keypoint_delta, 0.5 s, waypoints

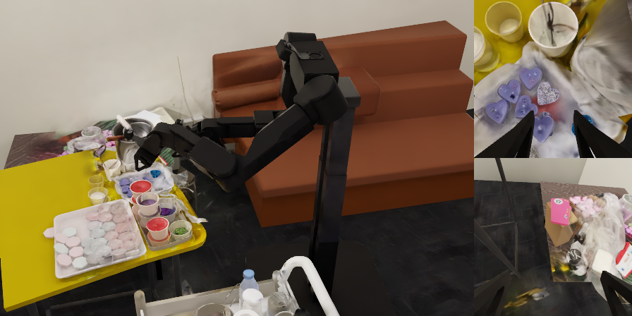R -259 1274 1942, -83 56 1, -7 -13 99, 99. L -341 1134 1614, -49 86 15, 29 0 96, 42. Base. Camera 1216, 0 56 83, 100 0 0

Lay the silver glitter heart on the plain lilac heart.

R500501501500498499500498499 L477518496505503495505503504 B500500499
